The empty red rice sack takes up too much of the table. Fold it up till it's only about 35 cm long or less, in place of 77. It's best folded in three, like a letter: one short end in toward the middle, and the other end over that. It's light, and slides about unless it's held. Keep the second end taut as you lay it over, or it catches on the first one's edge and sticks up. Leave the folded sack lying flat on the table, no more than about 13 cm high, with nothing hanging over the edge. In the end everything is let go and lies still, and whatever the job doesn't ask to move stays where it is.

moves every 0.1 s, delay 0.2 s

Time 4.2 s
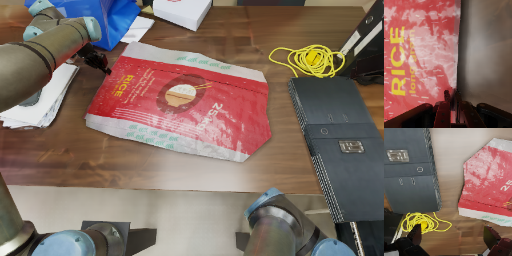C564 R593588327499588547400497505088 L400681412541590488413543525009

L501480500502500508492
L506460499503500515492
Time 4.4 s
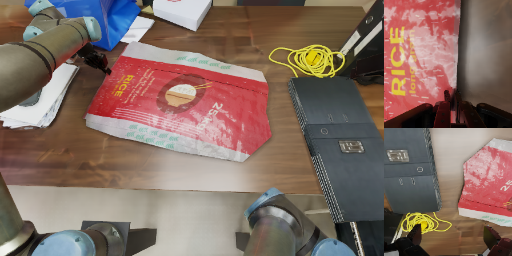C564 R593588327499588547400497505088 L400680412541591488413542525009

L510449497504500519492
L521440494505500522492
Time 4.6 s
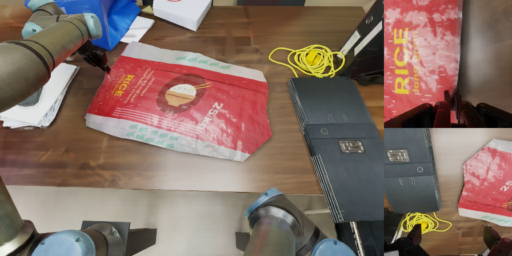C564 R593588327499588547400497505088 L400676412535593490411536526009

L528442492506500523492
L541448489506499523492
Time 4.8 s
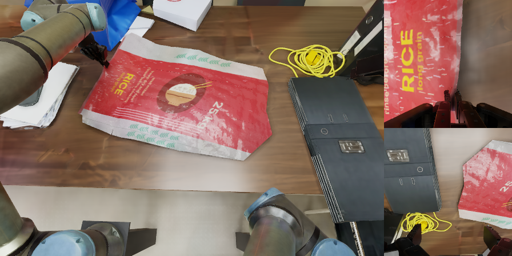C564 R593588327499588547400497505088 L403666411523597492407524527009

L547455487506499524492
L556468485505499524492
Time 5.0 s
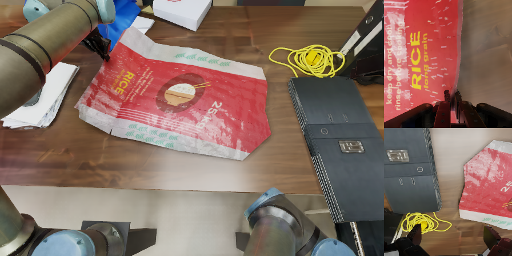C564 R593588327499588547400497505088 L409655410508600496404509527009

L560476484505500524492
L564490483506499523492
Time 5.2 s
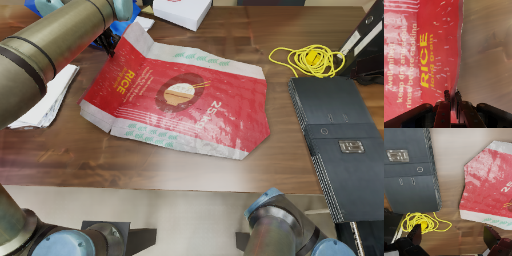C564 R593588327499588547400497505088 L418647407493600500404493527009

L564497482506499523492
R499510506498500502500 L563511483506499523492
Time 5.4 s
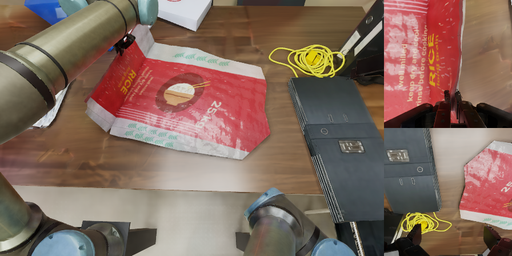C564 R593588327499588547400497505088 L429644404478597503406478526009

R499519511496499504500 L561519484506500523492
R497539522493498508491 L557534485506500523492
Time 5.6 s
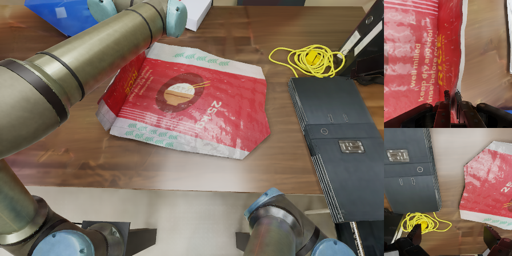C564 R593588327499588547400497505088 L441643401464593507410463524009

R497550528491498510491 L553540486506500523492
R495563535488498512478 L543548488506499522492
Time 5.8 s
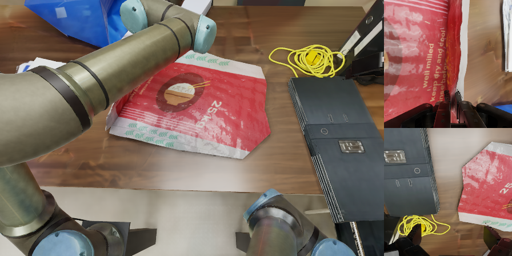C564 R592591328497589545400495504088 L450646399454588509415453523009

R495565536487498513486 L536549491506499521492
R493568535487497514473 L523542494505500516492
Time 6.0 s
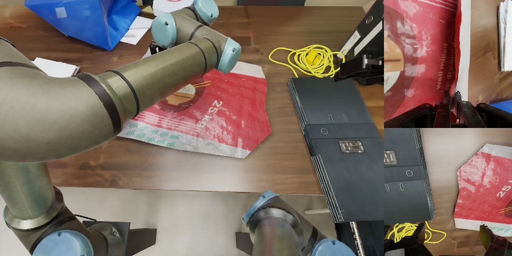C564 R592602335489591539401487503078 L462655395439578513425437520009

R493568534488497514486 L516532497504500512492
R492568532488497513474 L506516499502500506525
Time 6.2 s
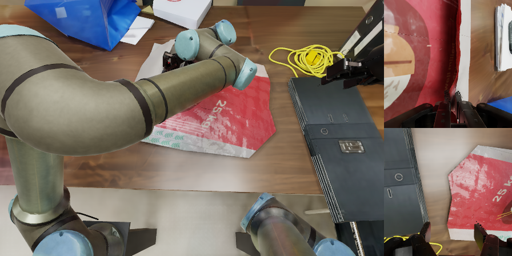C564 R591614342481593531402479503064 L468664394429569516433428517009

R491568532487498513486 L502507500500500503525
R489569529487498513484 L501491500499501496525
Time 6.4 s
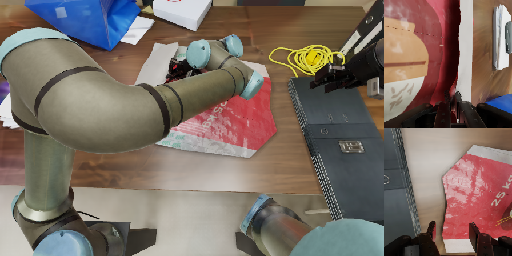C564 R589627348472593523405471503050 L470669393425564517438423515009

R488570527487498514500 L503482500498501493513
R487568521491498510500 L497466501497501486500
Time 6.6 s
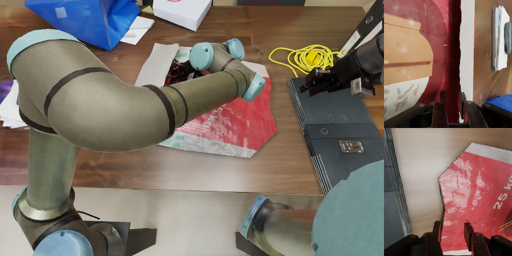C564 R588640353464592515407463505036 L471669393424563517439422515026

R487565517495499506500 L491458503496501483500
R489549510 L485462504497502483500
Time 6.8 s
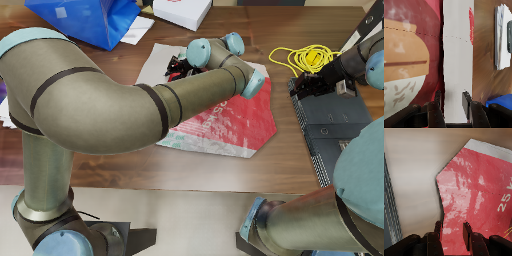C564 R585652358456590507411456507033 L471665393428568517434426517034

R491537505 L484474504497501488500
R495517501 L489489502498501494500
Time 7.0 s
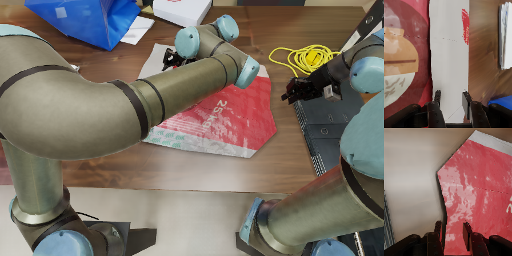C564 R583664361454588505412453507033 L470657393437576516426435519034

R497508500 L495495502
hold
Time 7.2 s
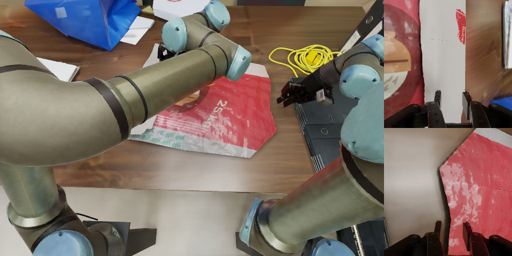C564 R582668362453588505412453507033 L467654394442580516423440520034

hold
hold
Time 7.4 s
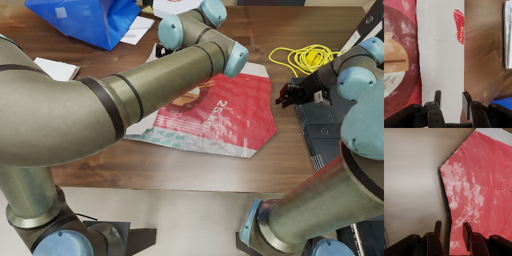C564 R582670362453588504412453507033 L466653394443581515422441521034

R498503506 L490493498500499497500
R497507511500499500500 L481486496500498493500
R494516515500498500500 L462476485499497486500
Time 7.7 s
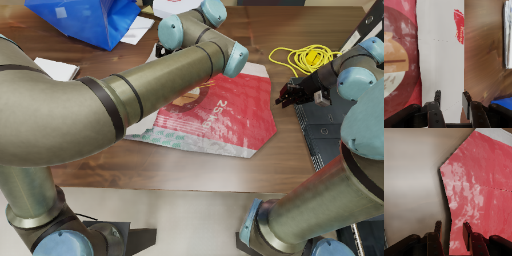C564 R581671362453588504412453508033 L466653394444581515421442521034

R491522513 L452472477498496482500
R490522508 L443471467497496479500
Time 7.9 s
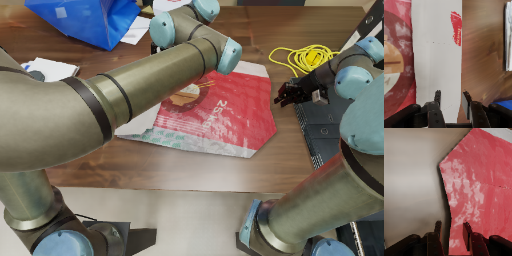C564 R581672364453588504412453507033 L462649393448584514418446520034

R491517504 L444474463498495479500
R495510501500499500481 L443477458498495478500
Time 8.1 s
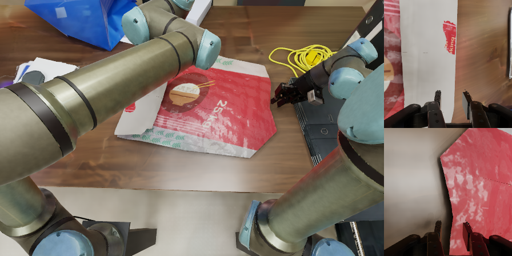C564 R579676366453588503412453506033 L452644388458590512412457518034

R497504501500499500481 L443479456498495478500
R499500500500500500469 L443482455498496478500
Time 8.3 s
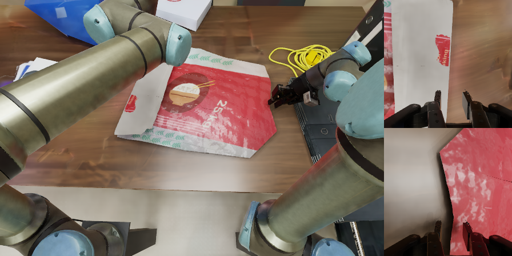C564 R577679367453588503412453506032 L442640381471595509406470516034

R500500500500500500484 L443484455498495478500
R500500500500500500488 L443486455498495478500
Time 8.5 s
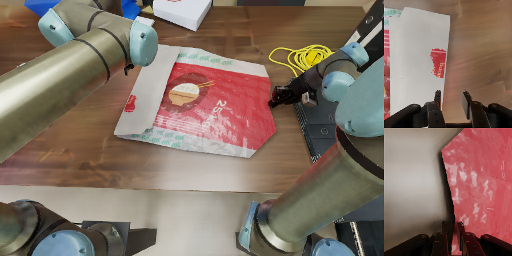C564 R577680367453588503412453505016 L434637375481598507403480514034

R500499501500500500491 L443487455497495478500
R500499501500500500491 L443488455498496479500
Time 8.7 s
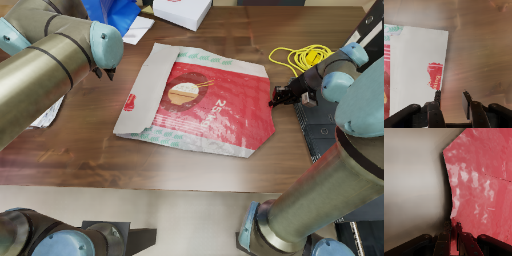C564 R577680366453588503412453506009 L421633365498600505401498511034

R500500501500500500491 L442489455498495478500
L440491456498495478500
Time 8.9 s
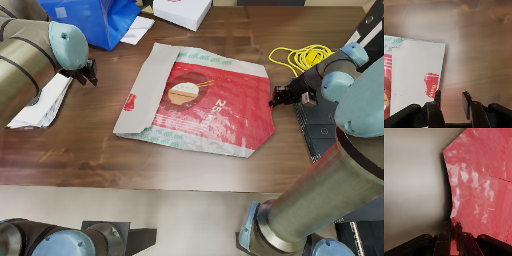C564 R577680367453588503412453506009 L411630357512599504401512508034

L439492458497495478500
L438493463498496479500
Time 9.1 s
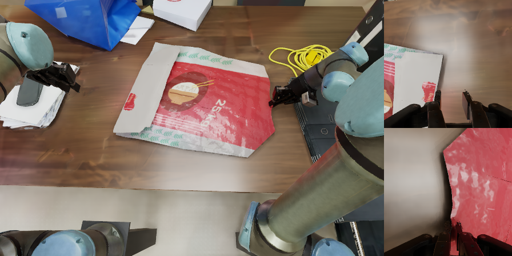C564 R577680367453588503412453506009 L400628349526597503403526504034

L438494467498495479500
L449496477498496483500
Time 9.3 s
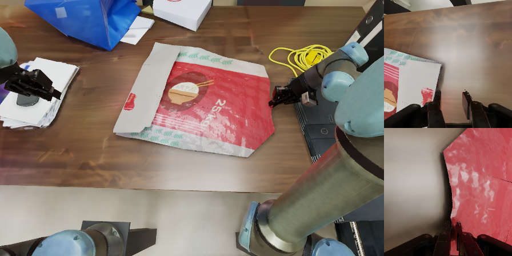C564 R577680367453588503412453506009 L389627341539592503408539501034

L461498485498497487500
L481500494499499494500
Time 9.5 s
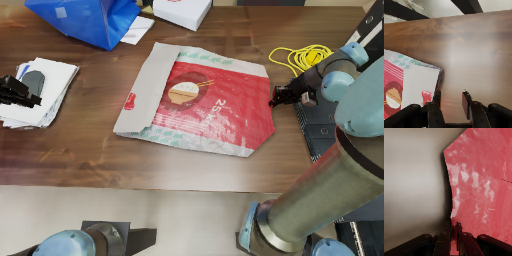C564 R577680367453588503412453506009 L380626336548588503412548499034

L491500497
hold
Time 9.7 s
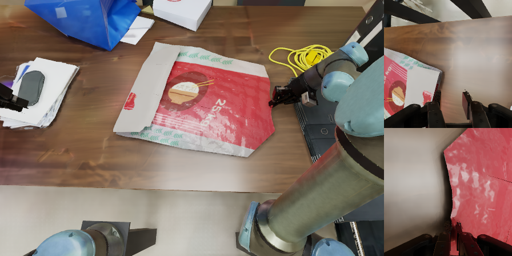C564 R577680367453588503412453506009 L371625333557582503418557496034

hold
hold
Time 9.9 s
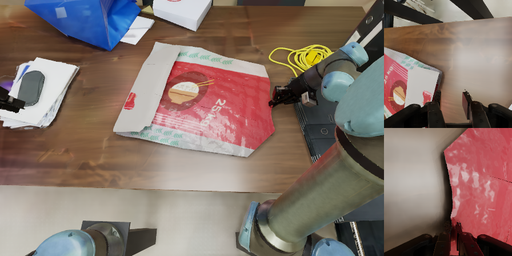C564 R577680367453588503412453506009 L370626332557582503418557496034

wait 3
R501488500499500498492
R502476500498500496492
R507454501496499492492
R511442502495498489492
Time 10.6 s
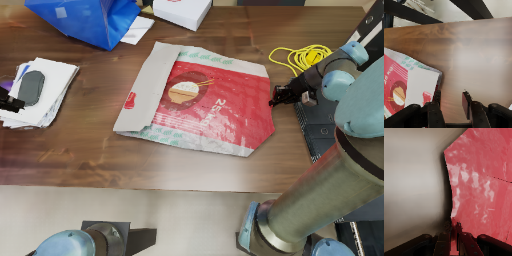C564 R577678367454589502411454506009 L370625332557582503418557496034

R516431504495497487492
R519430504495496486492
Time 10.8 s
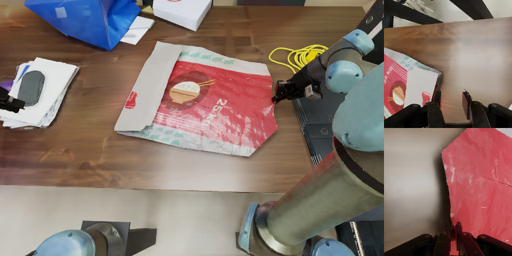C564 R578669367459591500409459507009 L370625332557582503418557496034

R520429506495495486492
R520429506495495485492
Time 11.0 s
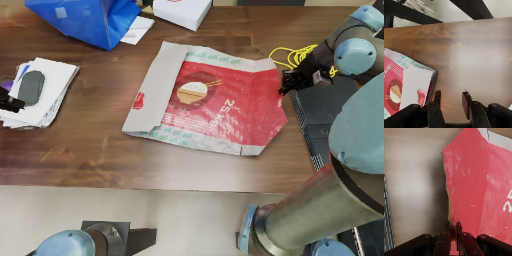C564 R581657368466594496406467506009 L370625332557582503418557496034

R513428506495495484491
R507427506496494483492
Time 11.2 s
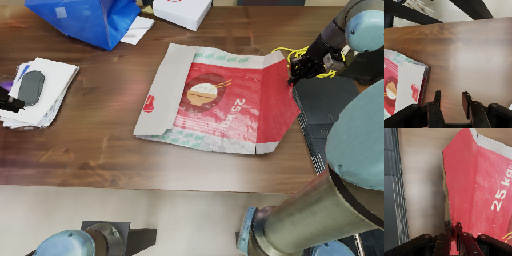C564 R584647369473596493404473504009 L370625332557582503418557496034

R485432504496495481492
R469439502497496480492
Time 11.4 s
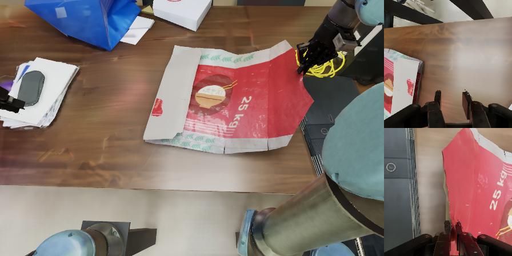C564 R587631370486598488401486501009 L370625332557582503418557496034

R447456500497498481492
R439469500498500483492
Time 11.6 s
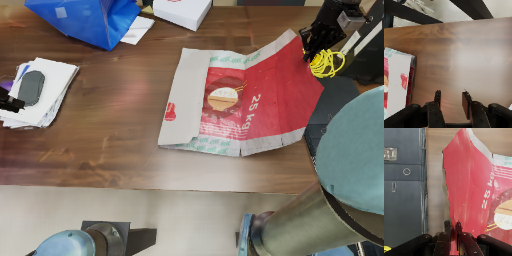C564 R585618371498599485400498498009 L370625332557582503418557496034

R430486500498502485492
R429492501499503485492
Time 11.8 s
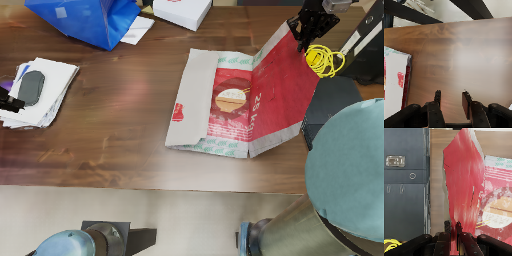C564 R575610372510598484401510497009 L370625332557582503418557496034

R429501501500502486492
R429505501500502486492
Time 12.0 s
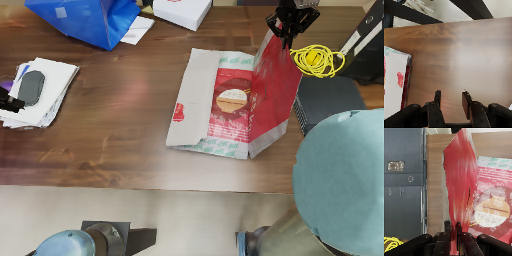C564 R562608372520597483402520498009 L370625332557582503418557496034

R430514501500502487492
R431518502500503487492
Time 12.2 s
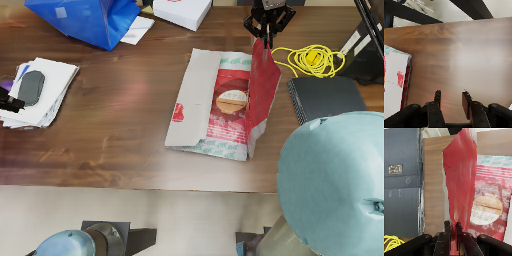C564 R548608372528594482404528500009 L370625332557582503418557496034

R434526501500503487492
R435529501501503487492
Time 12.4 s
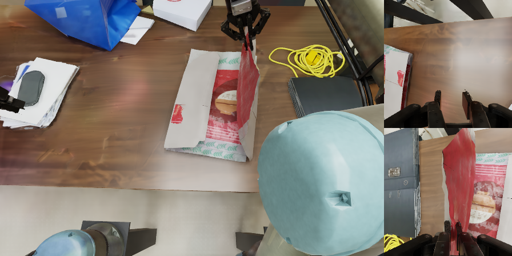C564 R539609372534592482406534501009 L370625332557582503418557496034

R438537501501502487492
R440540502501502487492
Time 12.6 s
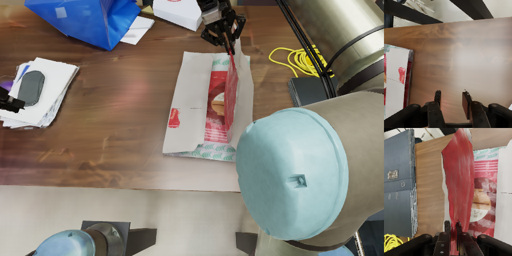C564 R523615373543589481410544503009 L370625332557582503418557496034

R445546501501502486492
R448549501501502486492
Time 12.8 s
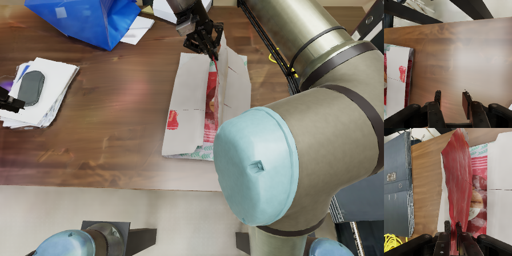C564 R511622373549585482414551505009 L370625332557582503418557496034

R455556501501501486492
R458559501501501487492
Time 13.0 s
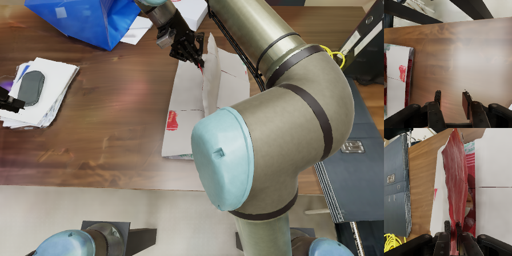C564 R501630373556580481419558506009 L370625332557582503418557496034

R466561500502501487492
R471561500502501487492
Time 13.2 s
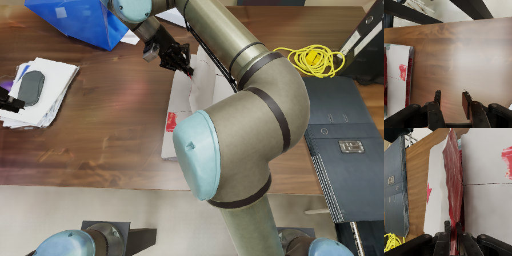C564 R493641374563575481424565507009 L370625332557582503418557496034

R482550500502500490492
R488539501501500492492
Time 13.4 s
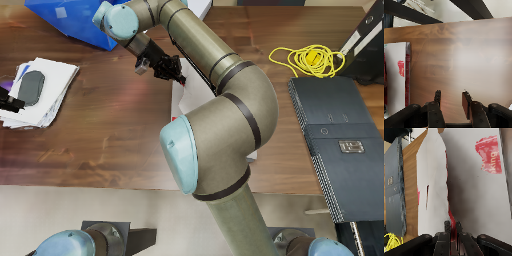C564 R488649374567572482429569508009 L370625332557582503418557496034

R495518500500500496524
R498508500500500498524
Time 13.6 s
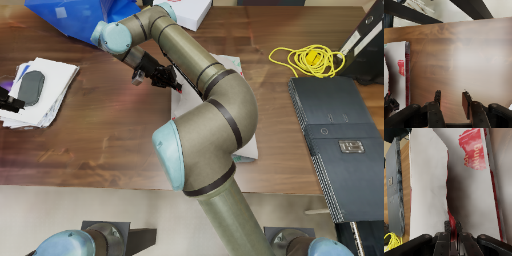C564 R483661374573566483435575510009 L370625332557582503418557496034

R500499500500500500524
R500499500500500500512
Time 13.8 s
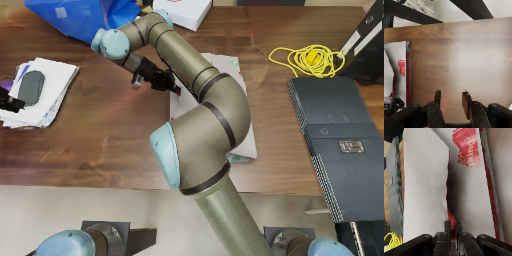C564 R482665374575564483437577510009 L370625332557582503418557496034

R500497500
hold
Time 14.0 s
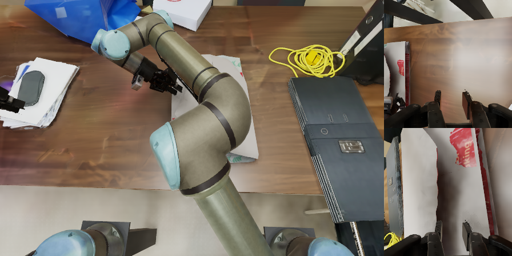C564 R482665374575564483437577510032 L370625332557582503418557496034

hold
hold
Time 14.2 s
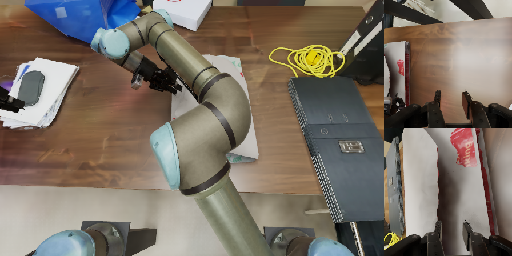C564 R482664374575564483437577510033 L370625332557582503418557496034

hold
R497489501501498504500
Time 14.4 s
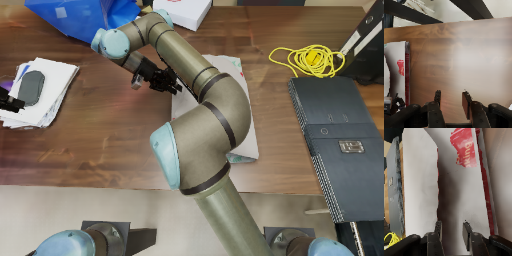C564 R482664374575564483437577510033 L370625332557582503418557496034

R494478501502497508500
R497454498504493515500
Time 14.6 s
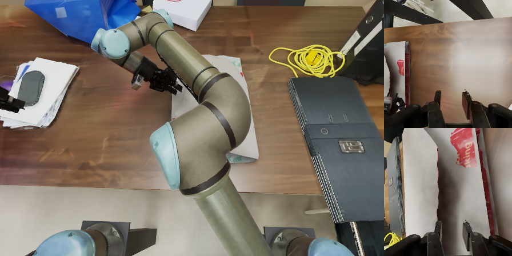C564 R482664374575564483436577510033 L370625332557582503418557496034

R503439494505491520500
R519429486507488525500
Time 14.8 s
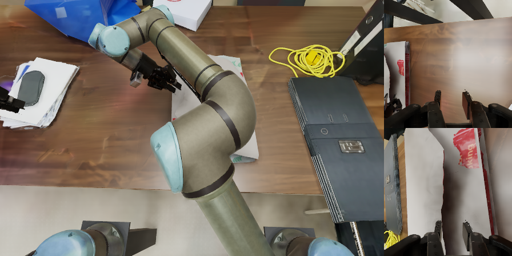C564 R481659374571569486432572509033 L370625332557582503418557496034

R529431481507488526500
R541440475507488525500
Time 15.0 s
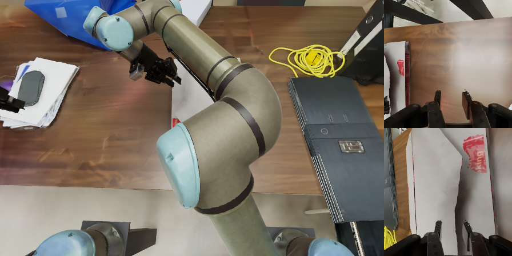C564 R482648372562578492422562507033 L370625332557582503418557496034

R545447474506489524500
R539464478505492519500
